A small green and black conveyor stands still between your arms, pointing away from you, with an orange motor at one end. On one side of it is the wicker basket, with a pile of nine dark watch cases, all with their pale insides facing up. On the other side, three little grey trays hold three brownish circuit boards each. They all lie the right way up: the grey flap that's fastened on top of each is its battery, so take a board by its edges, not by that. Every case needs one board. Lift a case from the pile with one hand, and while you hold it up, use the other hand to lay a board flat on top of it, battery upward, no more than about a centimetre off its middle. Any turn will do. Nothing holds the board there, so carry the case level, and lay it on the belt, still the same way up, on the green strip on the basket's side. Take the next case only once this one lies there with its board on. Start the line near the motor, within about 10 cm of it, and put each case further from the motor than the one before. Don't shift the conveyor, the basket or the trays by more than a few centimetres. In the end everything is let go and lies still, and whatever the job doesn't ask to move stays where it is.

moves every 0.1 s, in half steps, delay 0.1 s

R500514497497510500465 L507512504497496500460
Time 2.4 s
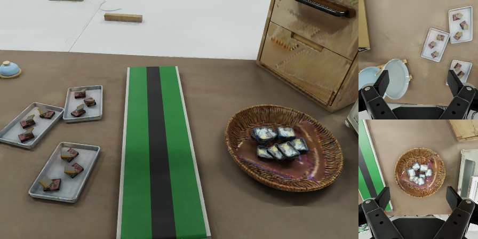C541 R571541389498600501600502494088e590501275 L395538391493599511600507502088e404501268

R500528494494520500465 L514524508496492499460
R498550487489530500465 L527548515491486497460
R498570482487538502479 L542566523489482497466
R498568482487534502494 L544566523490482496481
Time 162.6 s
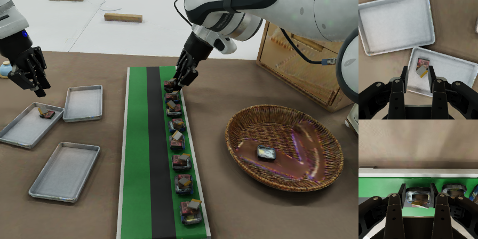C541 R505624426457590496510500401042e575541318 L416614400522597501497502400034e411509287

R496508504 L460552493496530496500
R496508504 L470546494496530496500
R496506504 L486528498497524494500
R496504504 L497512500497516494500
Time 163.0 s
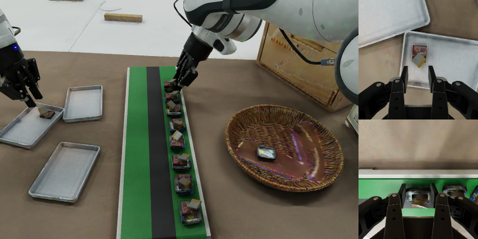C541 R504624426458591496510500400042e575541318 L410621399522598498486501401034e411510290

R497500506501500499514 L503502500497510494500
R499498504501500501509 L506496500497508494500
R499500504501500501509 L506496497497508494500
R500500503500500500506 L504498496497508494500
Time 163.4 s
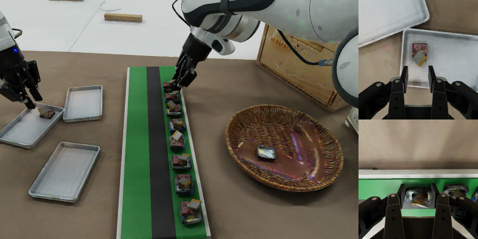C541 R504625426458591496509500400052e574541318 L409622399522597497483500402034e411511292

L503500497497506494500
hold
hold
hold
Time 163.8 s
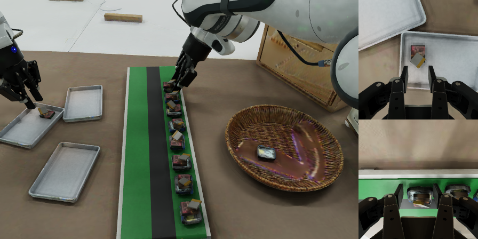C541 R504625427458591497509500400051e574542319 L410622399524597495480500402034e410512292

hold
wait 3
R504486498
R507470498
R518446490
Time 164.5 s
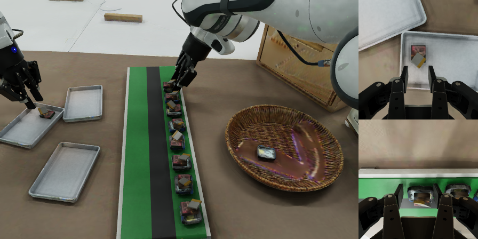C541 R504624427458591497509500400051e574541319 L410622399524597495480500402034e411512293

R529424481499502499500
R533424476
R551430455499504499500
R565446435496506499500
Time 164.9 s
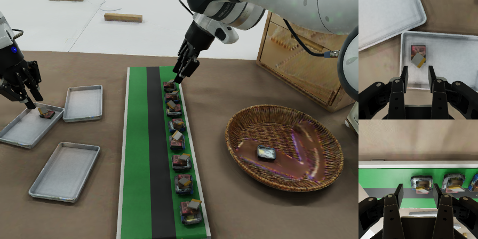C541 R506614428458591499508502400050e576537316 L410622399524597495480500402034e411512293

R574458416496506499500
R581472406497508500500
R581484400500506500500
R582494396501506499500
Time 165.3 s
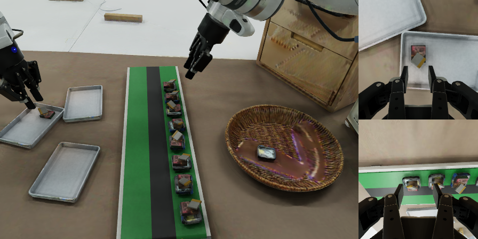C541 R516609420458591498504499400050e580526309 L410622399524597495480500402034e411512293

R582500393501506499500
R581500392503506500500
R581500392504506498500
R581500395506506500500
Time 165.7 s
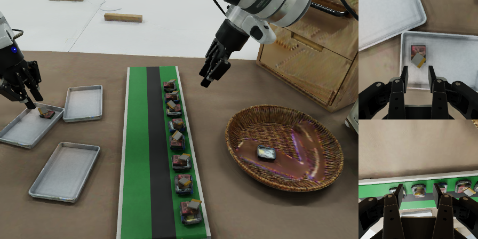C541 R526609409458591498500497400050e585516299 L410622399524597495480500402034e411512293

R581500395506504500500
R579500396506504500500
R579500396507506498500
R579500399507506498500
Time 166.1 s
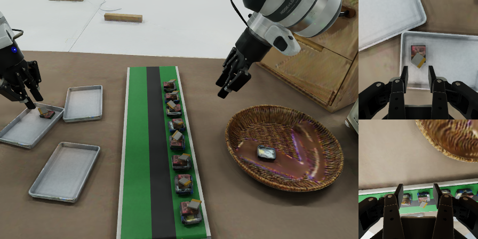C541 R536609398457590499497497400050e588508288 L410622399524597495480500402034e411512293

R579498399507506498500
R579498402507506498500
R579500402508506497500
R578502403508506497500
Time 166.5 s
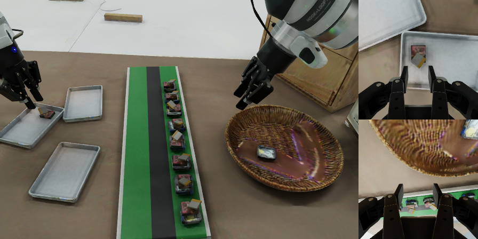C541 R547609386457590500493497400050e589502277 L410622399524597495480500402034e411512293

R577508405508506497500
R575514406507506498500
R574520410506506497500
R555516431507504496500
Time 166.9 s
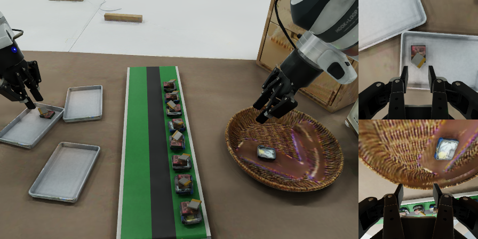C541 R557611375457590502489497401050e590499267 L410622399524597495480500402034e411512293

R545524441508502497500
R537528450508502497500
R536532454507502498500
R534530458507502498500
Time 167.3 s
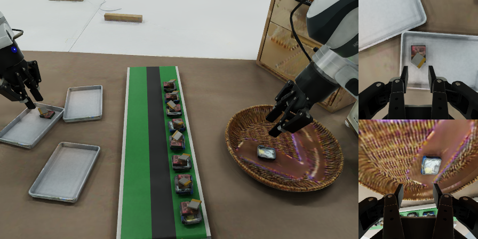C541 R562615369457590503487497401050e590498262 L410622399524597495480500402034e411512293

R530524465507502498500
R526518472508502497500
R521514475507502496500
R519514477507502496500
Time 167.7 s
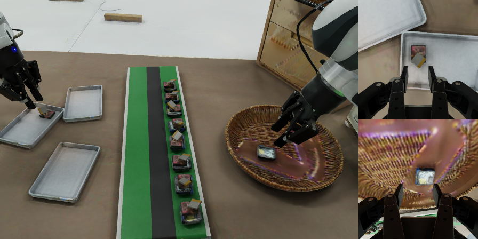C541 R565618366457590503486497401050e590498261 L410622399524597495480500402034e411512293

R518514478507500498500
R518514478507502498500
R519514480507502498500
R517510483507500496500
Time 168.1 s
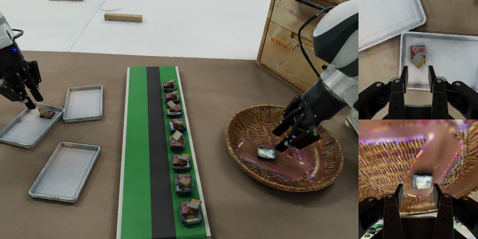C541 R565620365457590504484497401050e590498261 L410622399524597495480500402034e411512293

R514506485507498496500
R512502487506498497500
R511500488506498497500
R511500488506498497500
R511500488506498497500
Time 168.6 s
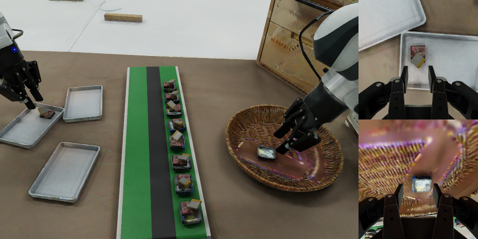C541 R566621364458590505484497401050e590498261 L410622399524597495480500402034e411512293

R510500490506498497500
R505498491
R500498494
hold
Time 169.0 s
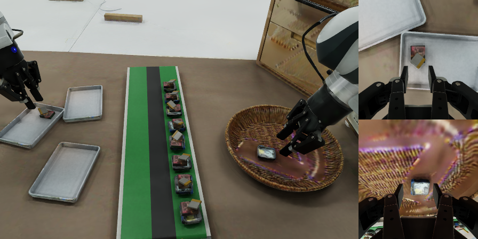C541 R568621363459591506485500401050e590498259 L410622399524597495480500402034e411512293

hold
hold
hold
hold
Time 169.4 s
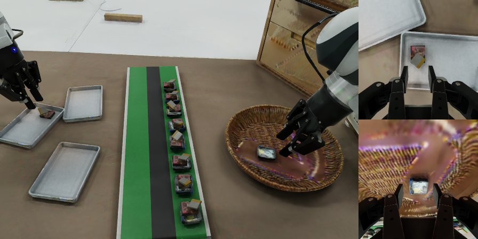C541 R567621362459591507485500401050e590498258 L410622398524597495480500402034e411512293

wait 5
R497508503 L500508500
R493516504 L500518497
R490524505 L503528497
R489530506 L506534500
R487534505 L509538503
R486534503 L510538507
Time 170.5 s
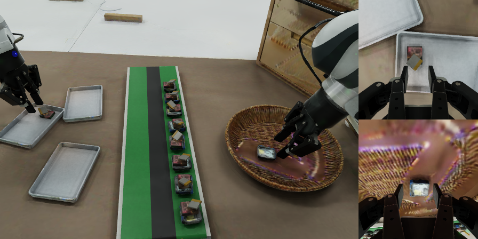C541 R566624363459591507484500401050e590498261 L410625397524597494481499402034e411512293

R486530503 L509534508
R486526503 L506528511
R489518503 L505520513
R493510502 L503516511
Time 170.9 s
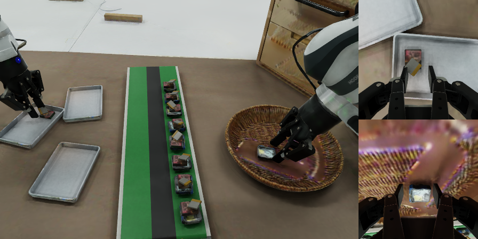C541 R565628363459591506484500401050e590498264 L411628396524597494481499402034e411512293

R493504502 L503512511
R496502502 L503512511
R496502502 L503512511
R496502502 L503512511
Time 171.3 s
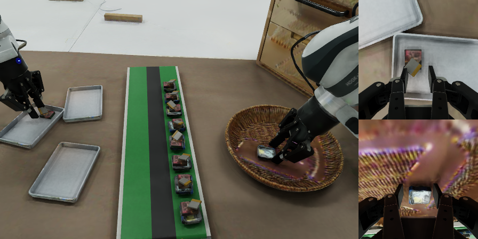C541 R565628363459591506484500401050e590499264 L411628397524597494481499402034e411513294

R496502502 L502510510
L500508508
R500500500500500500460 L499508507503502500466
R501500501500500500460 L497506506501500499466
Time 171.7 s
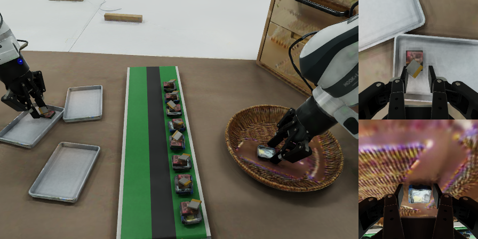C541 R564629363459591506485500401050e590499264 L412629397524597495480500402034e412513294

R503500500500500500460 L499506504500500500466
R503500500500500500464 L497508497497500500481
R501500501500500500464 L497508497
R500500500500500500464 L497508497
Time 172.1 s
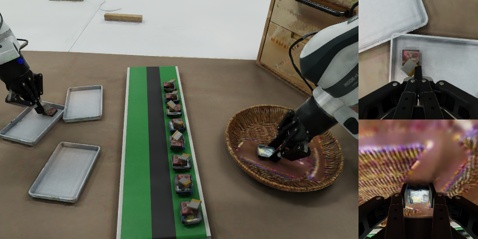C541 R564629363459591507485500401036e590499265 L412629398524597496481501402000e411513294

L497506497
L497506497
L497506497
L497506497
L497506497
L497506497
R500484500 L497492497
R500470500 L497478497
R497434503 L497444497
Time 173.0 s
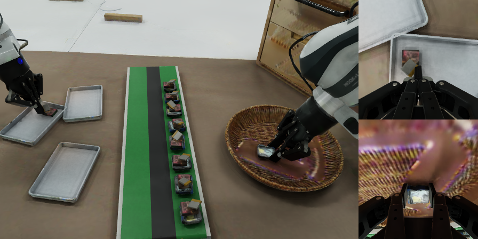C541 R564628364459591507485500401036e590498263 L412629398525597496481501402000e411513294

R493400504499498501490 L497410497499498501500
R472380515497496500490 L503376497499494501500
R454374528496494499490 L506354494497492503500
R439406538494494497490 L518362492497490503500
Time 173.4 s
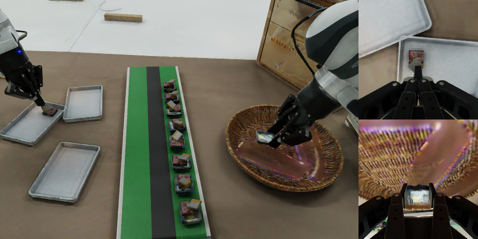C541 R561615368457590508487503401036e589498260 L413619401526597497481502402000e411511292

R430442544494494497490 L530380495496490504500
R430472544491496497490 L537402496496490504500
R431494550491496497490 L551426501494490506500
R432502557490496499490 L560442507494490506500
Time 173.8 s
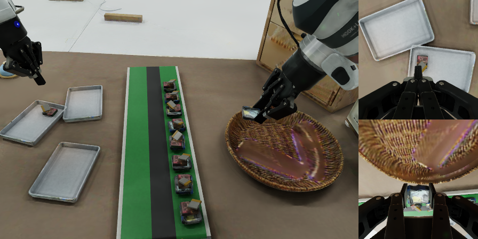C541 R551606374457590508489504401036e588498261 L418607402527596499484503401000e410509288

R434506561491496497490 L562452510494490506500
R432506565491496497490 L564462514493490507500
R428504567491496497490 L566470518493490507500
R428502567494496497490 L563476521493490507500
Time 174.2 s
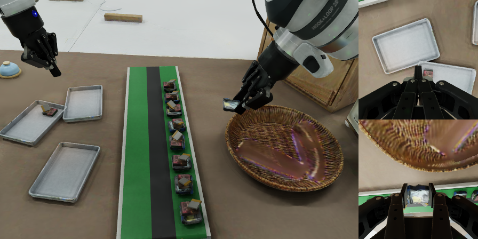C541 R540606382457590506492503400036e587500270 L429602405528596499487503401000e412510289

R427502568494498497490 L566478524496490507500
R428502570494498497490 L567478525496488507500
R430502568494498497490 L567476525496488507500
R431504570494498497490 L567476528496488507500
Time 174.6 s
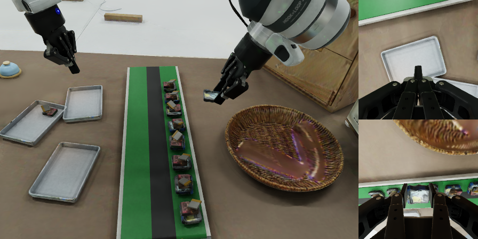C541 R528606392457590505495503400036e586505282 L441602409527596500491502400000e416513292

R428504570494496497490 L569476529497490506500
R431502567493496499490 L567476528496490504500
R430502566491496497490 L569474526496490504500
R431502567491498497490 L570474528496488504500
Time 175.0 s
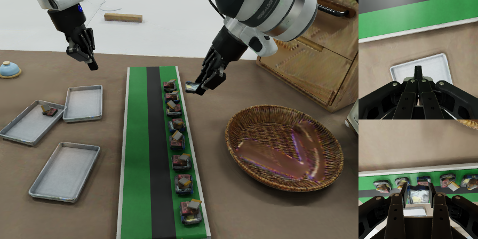C541 R517607402457590504498504400036e583510292 L452602414527596500493502400000e420516296

R432500568491498497490 L570474528496488504500
R432502568491498497490 L574474526496488504500
R435502568493498496490 L573474525496488504500
R441502565493498496490 L569476524496490504500
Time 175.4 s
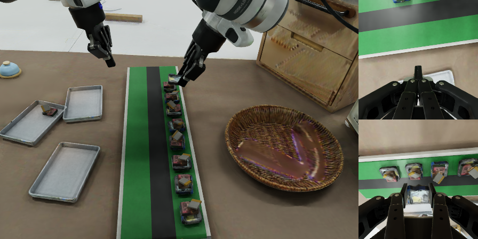C541 R505607410456590503500503400036e579518301 L463601418527596501497502400000e423520300

R460504551493498496490 L550476517496492504500
R469504545493500496490 L543476513497492506500
R478504540494500494490 L538476509497490506500
R483502536494500494490 L538474506497490506500
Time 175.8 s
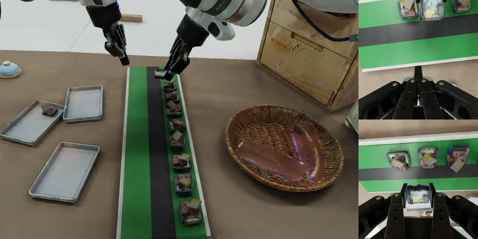C541 R498607416456590501503503400036e576525307 L470601421527596501499502400000e426524303

R487500531494500494490 L535474503497492506500
R491502527494502494490 L528476502497492506500
R498502523494502494490 L520476499497492506500
R502502518494502494490 L517476497497492506500
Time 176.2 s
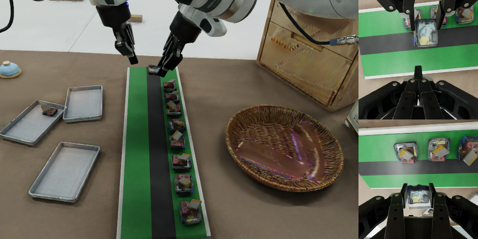C541 R493607420455589500504503400036e573531312 L476601422527596502501502400000e428527305

R502502516496502493490 L515476495497492506500
R502502516494502492490 L517476494497492506500
R503502514494502492490 L518476492497494506500
R506502511494504492490 L513476493497494506500
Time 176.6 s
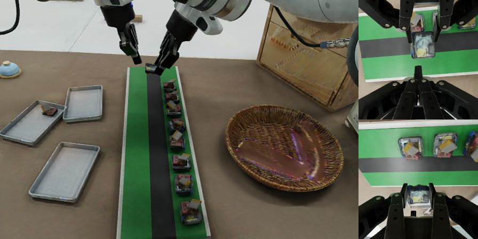C541 R491607422455589500505503400036e572534313 L478602423527596502502502400000e428528306

R513504510496504493490 L507476493497494506500
R517504505494504494490 L501476493497494506500
R520504502494504494490 L500474492497494506500
R520502502494504494490 L500474492497496506500
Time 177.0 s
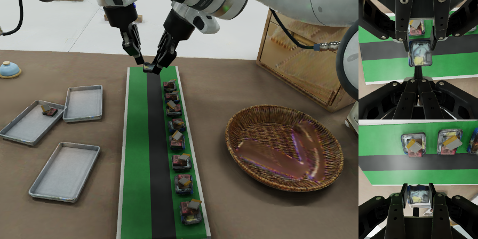C541 R490607423455589500506503400036e571536314 L480602423527596502503502400000e429529306

R520502499494504494490 L500474492497496506500
R517500502496504493490 L498478493497496506500
R513500501 L496486496499498507500
R506500500 L494494497
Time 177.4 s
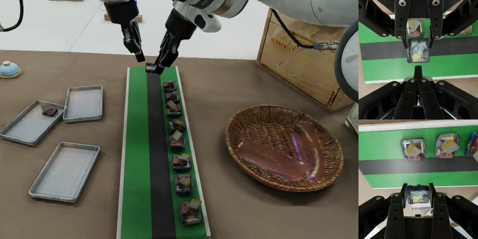C541 R492607423458591499504500400036e571537315 L480599422526597501504500400000e429529306

L494500497
L496502499
L497502500
hold
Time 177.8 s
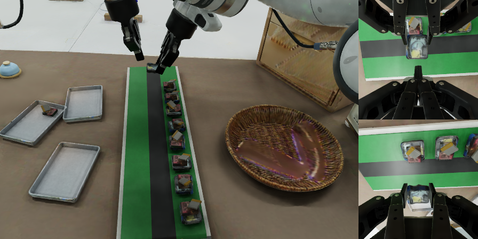C541 R492607423458591499503500400036e571537315 L480598422524597501504500400000e430529306

hold
hold
hold
L487504496500490500540
L473506491500480500540
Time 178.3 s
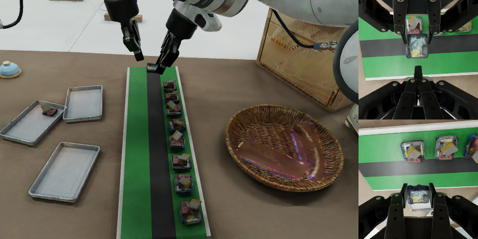C541 R492607423458591499503500400036e571537315 L479599422524597501505500400000e429528306

L447512480500468500540
L429514471503458500529
L441506466503466500517
L435504455501464499500
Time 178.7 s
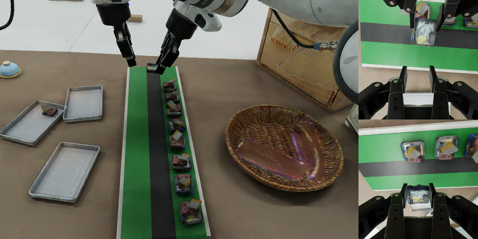C541 R492607423458591499503500400036e571537315 L471602422522597504522499402041e428525303

L429506450501460499500
L441506455503466500500
L432508452503464500500
L428510451503458500500
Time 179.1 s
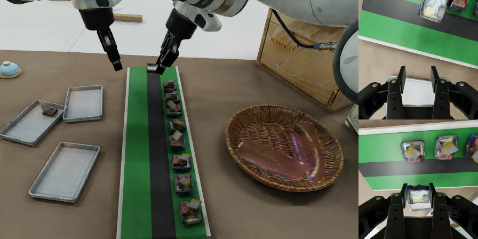C541 R492607423458591499504500400036e571537315 L462603419520598507537499407041e426519298

L442508456504466498500
L437508454503464497500
L431510451501460499500
L442506456503466500500
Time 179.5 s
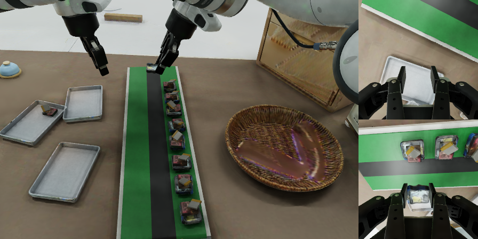C541 R492607423458591499504500400036e571537315 L451605415517598510555499417041e423514292

L438508455503464500500
L434508454504460498500
L447506460504466498500
L439508456504464498500
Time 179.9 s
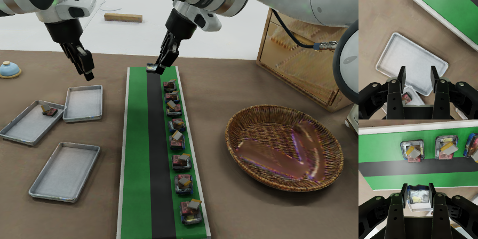C541 R492607423458591499504500400036e571537315 L441608411513598512570499428041e420511288

L432510455504460498500
L447508460504466498500
L444514458504464498500
L445518459504462498500
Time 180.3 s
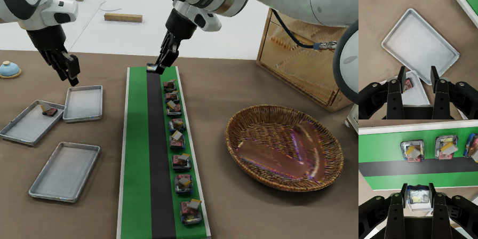C541 R492607423458591499504500400036e571537315 L432610408510598514580500441041e418509285

L452516463504468498500
L458520466503470497500
L465520470506472497500
L471520472506474497500
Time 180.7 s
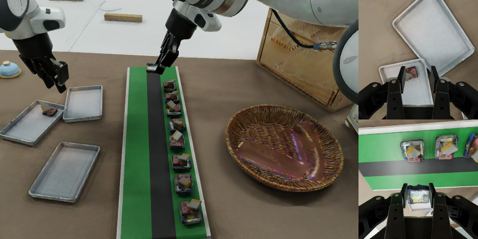C541 R492607423458591499504500400036e571537315 L423614404507599515590500457041e416507283

L477516475504478498500
L482512478504482498500
L490504482506488497500
L493502485506488497500
